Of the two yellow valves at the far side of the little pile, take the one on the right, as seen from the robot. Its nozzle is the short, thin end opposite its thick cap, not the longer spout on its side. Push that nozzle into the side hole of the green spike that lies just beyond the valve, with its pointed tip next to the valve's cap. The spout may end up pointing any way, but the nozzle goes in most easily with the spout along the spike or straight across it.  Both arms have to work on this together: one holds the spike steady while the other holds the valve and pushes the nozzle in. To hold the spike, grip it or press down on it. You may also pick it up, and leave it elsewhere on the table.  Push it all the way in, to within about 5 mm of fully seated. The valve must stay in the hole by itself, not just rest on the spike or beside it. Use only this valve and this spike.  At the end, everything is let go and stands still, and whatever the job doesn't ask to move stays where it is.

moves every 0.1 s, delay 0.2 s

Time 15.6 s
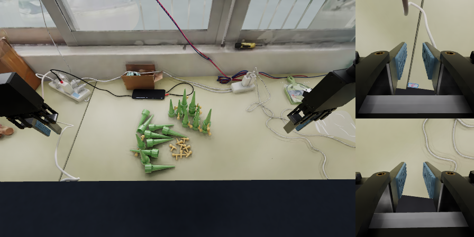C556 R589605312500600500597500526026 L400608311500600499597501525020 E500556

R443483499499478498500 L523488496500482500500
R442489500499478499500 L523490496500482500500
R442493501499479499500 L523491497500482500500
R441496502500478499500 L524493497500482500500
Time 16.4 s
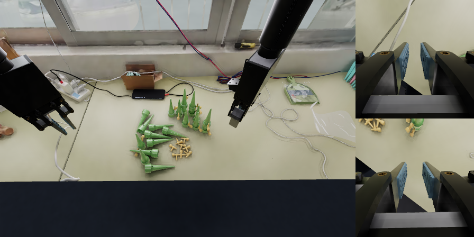C556 R540595313505600499561498579025 L419599308500600499566501575018 E500556

R442509505499481499500 L524497497500482500500
R446520509499485499500 L525497497500482500500
R451530512500489499500 L524497496500482500500
R465533511500495500500 L520498496500485501500
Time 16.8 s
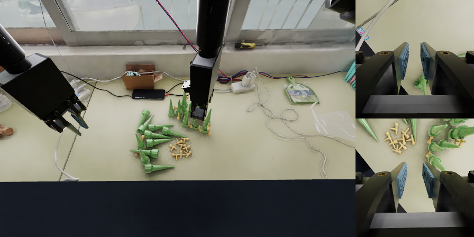C556 R515597316507600499535499594025 L430598307500600499540501591018 E500556

R477532510 L517499497501488501500
R485525509 L513499498501491500500
R490517506 L509499499500494500500
R495509502 L504499500500497500500
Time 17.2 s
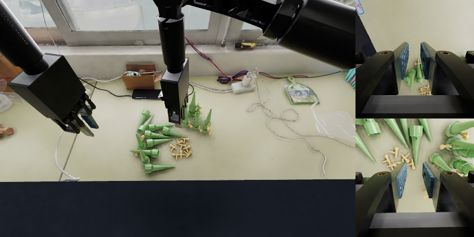C556 R501610321507600499529499596025 L438597306499600500519500598018 E500556

R499502500
hold
hold
hold
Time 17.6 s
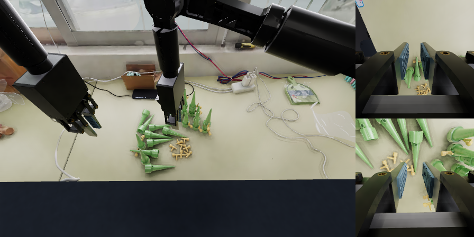C556 R499613322507600499529499596025 L440597306499600500515500599018 E500556

R499507500
R499514501
R499520502
R499523502500501499500
R499524501
R499524501
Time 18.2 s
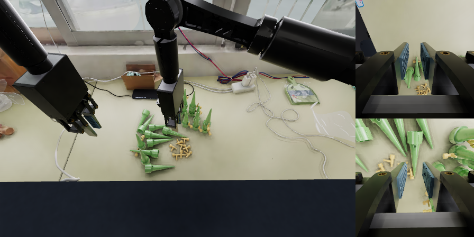C556 R499620323507600499529499596025 L440597306499600500515500599018 E500556

R500518501
R500512500
R500506499
hold
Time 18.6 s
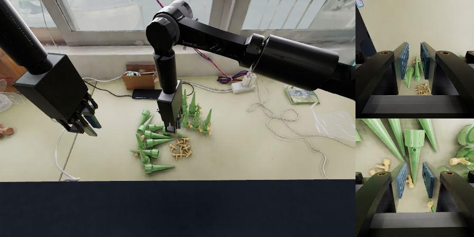C556 R498628323508600499529498596025 L440597306499600500515500599018 E500556

hold
hold
R500503501500501500500
R500506501500502501500
R501507500
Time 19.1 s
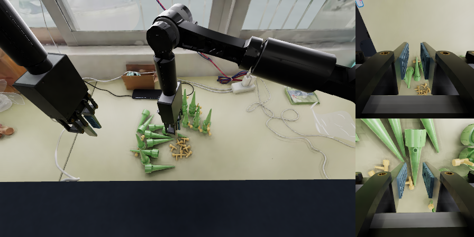C556 R498629323508600499529498596025 L440597306499600500515500599018 E500556

R501508500
R500506500
R500504500
hold
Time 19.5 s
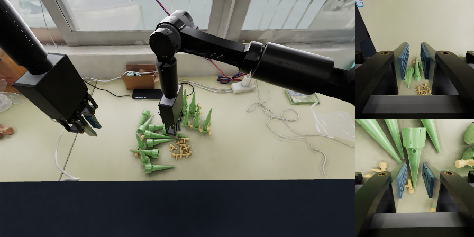C556 R499632323507600499531499595025 L440597306499600500515500599018 E500556

hold
R500500500500500500495
R500500500500500500495
R500501500500500500495
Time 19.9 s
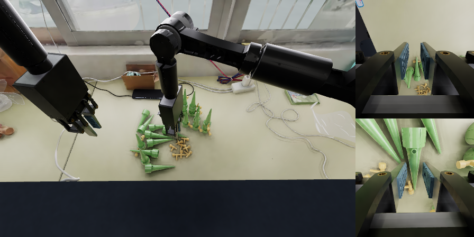C556 R499633323507600499531499595024 L440597306499600500515500599018 E500556

R500501501500500500495
R500500501500500500495
R501500501500500500495
R501499500500500500508
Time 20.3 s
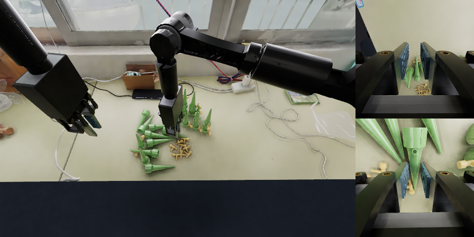C556 R498633323507600499531499595019 L440597306499600500515500599018 E500556

hold
hold
hold
hold
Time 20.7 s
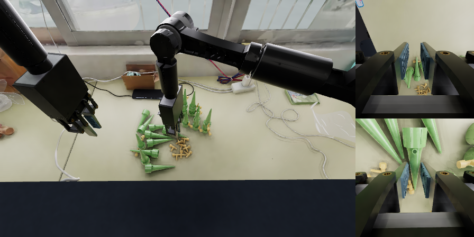C556 R499633323507600499531499595019 L440597306499600500515500599018 E500556

hold
R500491500500500500506
R500481500
R502470498
R504462495
R515467480
R525475465
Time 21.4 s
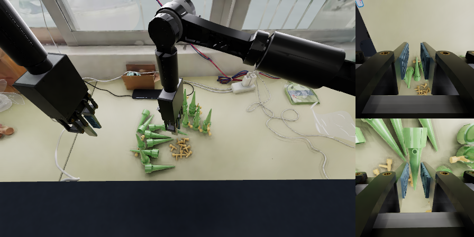C556 R499622322506600499531499595019 L440597306499600500515500599018 E500556

R535485463 L513501501
R542491469501500499500 L526501502
R548496476 L541502504
R552499481 L552503505
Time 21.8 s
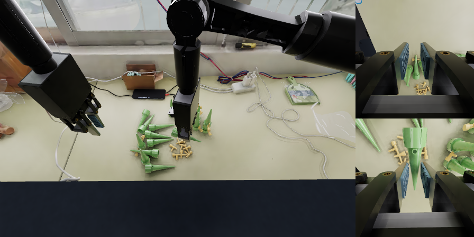C556 R511615309507600499531499595019 L443597306499600501515500599018 E500556

R552500483 L556503504
R552501483 L555503504
R545500486 L556504504
R537500490 L556503504
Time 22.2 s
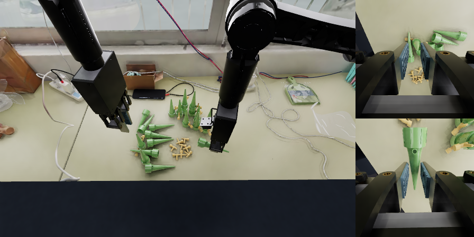C556 R532614300507600500530498595019 L465597309500600501515499599018 E500556

R527500492 L555506504
R519500494 L554510505
R509500497 L549521506
L545531507
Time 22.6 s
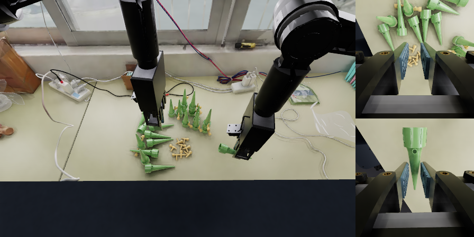C556 R547615295507600500531498595019 L489599312500600501515499599018 E500556

L537540508
L531545508
L520542506
L510537503
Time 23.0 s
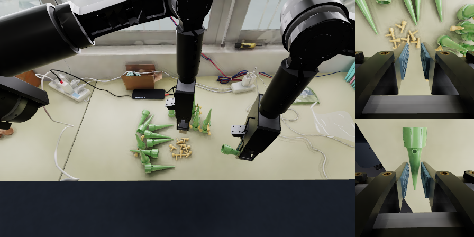C556 R549615295507600500531498595019 L507613316499600501515499599018 E500556

L504528502
L502520500
L501510500
L500502500
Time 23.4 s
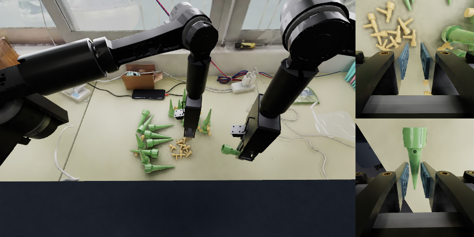C556 R549615295507600500531498595019 L511627318499600500515500599018 E500556

hold
hold
R500500500501500500490 L500505499499501500500
L501509498
L501510498
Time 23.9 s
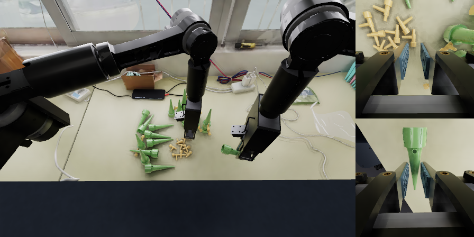C556 R549615295507600500531498595018 L511629318499600500515500599018 E500556

L500511499500501500500
L500509500
L500506500
L500502500500500500491
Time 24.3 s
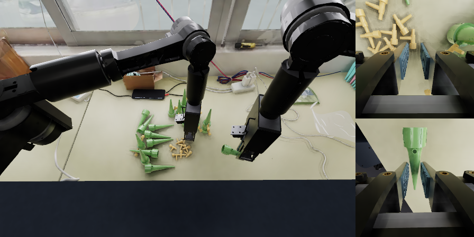C556 R549614294507600500531498595018 L511633318499600500516500599018 E500556

L500500500500500500491
L500500500500500500494
hold
hold
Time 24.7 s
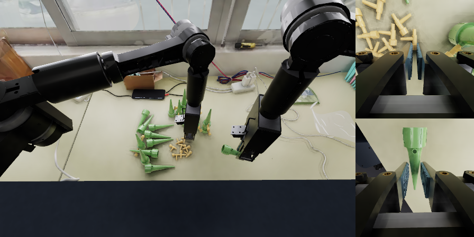C556 R549614295507600500531498595018 L511634318499600500516500599006 E500556

hold
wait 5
L500500499500500500495
L500500500500500500495
L501491500
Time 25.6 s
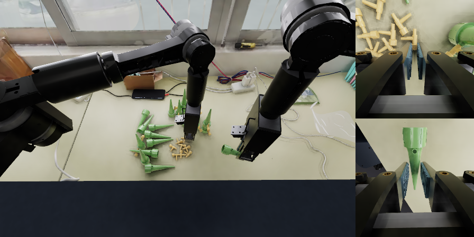C556 R549614294507600500531498595018 L511634318499600500516500599006 E500556

L503482499
L505471498499501496500
L506464497498501492509
L505463496496501485500
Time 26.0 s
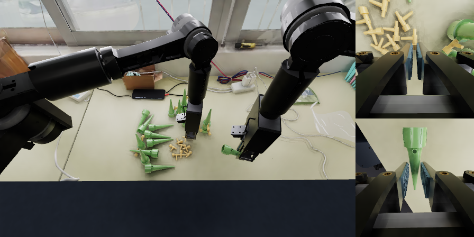C556 R549614294507600500531498595018 L512629317501600499516501599005 E500556

L505463494495502479500
L505466494495502477500
L505469493494502476500
L506474493494501476500
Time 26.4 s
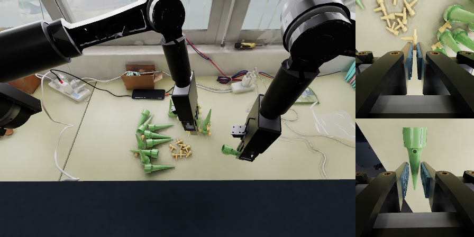C556 R549614295507600500531498595018 L515614314525597493520502598005 E500556

L508477492494501477500
L511482491494502477500
L513485491494501477500
L514489489494501477500
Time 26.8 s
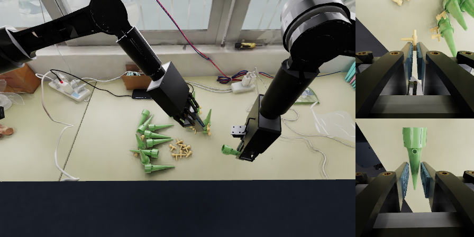C556 R549614295507600500531498595018 L519602311557581484525502597005 E500556

L515491488493502477500
L515493488493502477500
L515493488493501477500
L518494487493501478500
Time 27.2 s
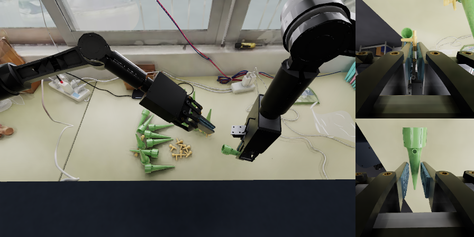C556 R549614295507600500531498595018 L525598306580554476529500596005 E500556

L520496487493502478500
L520502487493502483500
L521506489494501488500
L518508491498501494500
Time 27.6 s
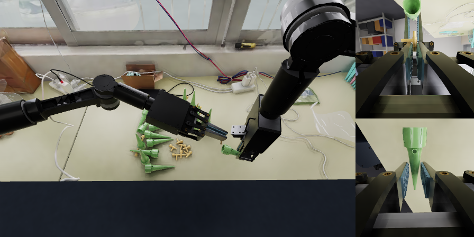C556 R549614295507600500531498595018 L533596299592523469533497594005 E500556

L514509494
L509507496
L507505497
L504503498
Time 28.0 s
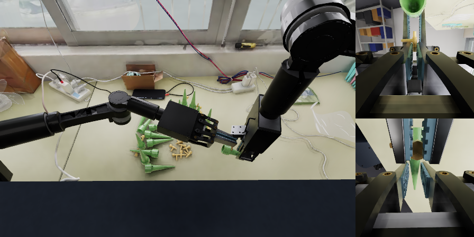C556 R549614295507600500531498595018 L540599297593515468533497594005 E500556

L501500499
hold
hold
L500503499
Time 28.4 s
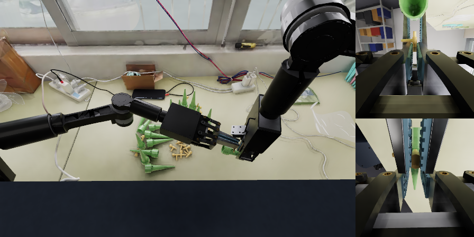C556 R549614295507600500531498595018 L541600296593515467533498594005 E500556

L501507499
L501507499
L501506499
L500503500
hold
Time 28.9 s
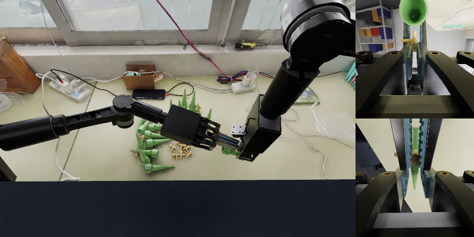C556 R549614295507600500531498595018 L542602296593515468533497594005 E500556

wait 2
L500501499
L500503499
L500504500
L500504500
L500504500
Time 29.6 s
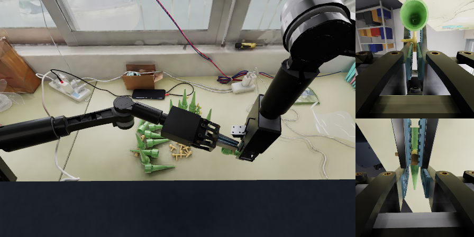C556 R549614295507600500531498595018 L542603296593515468533497594005 E500556

L500504500
L499504500
L499504500
L500504500
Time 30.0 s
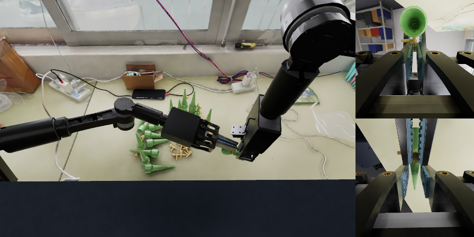C556 R549614294507600500531497595018 L542605296594515468533497594005 E500556

L500503500
L500502500
hold
hold
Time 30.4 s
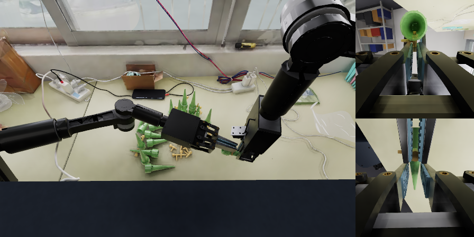C556 R549615294508600500531497595018 L542606296593514467533498594005 E500556

hold
L499501500500500500516
L499501500500500500516
L500500500500500500512
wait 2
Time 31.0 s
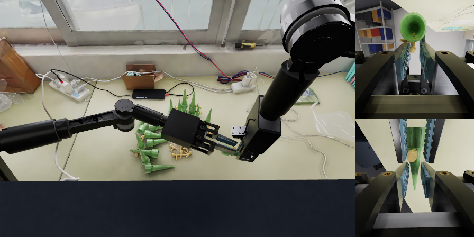C556 R548615294507600500530497595018 L542606296593515468533497594018 E500556

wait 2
L494499502
L487498504
L477494508
L470490511
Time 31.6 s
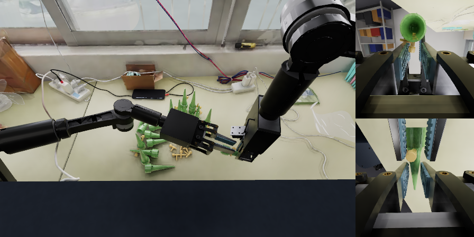C556 R548615294507600500531497595018 L540606296594514468533498594019 E500556

R500505500 L468487512
R500511500 L469485512
R500518500499500500490 L476487510
R500523500 L482490508
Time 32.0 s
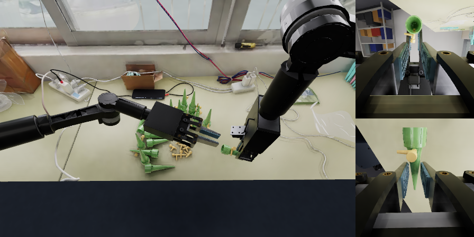C556 R549616295507600501531497595018 L527603301594515468533498595019 E500556

R500524499499499500490 L491495504
R500524499 L498499501
R500521499499500500490
R501517499
